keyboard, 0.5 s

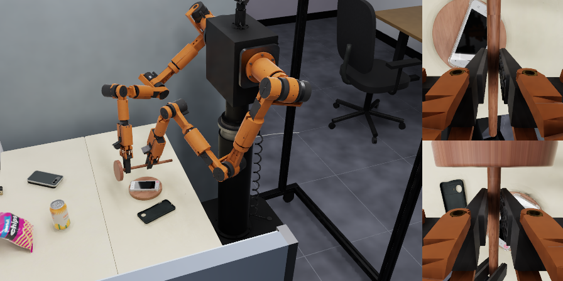R -349 1176 1508, 2 93 -36, -50 33 80, 11. L -265 1186 1553, -29 93 23, -41 -34 85, 11. Base. Camera 1319, 0 56 83, 100 0 0

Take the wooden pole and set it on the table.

R> z15 L> x11
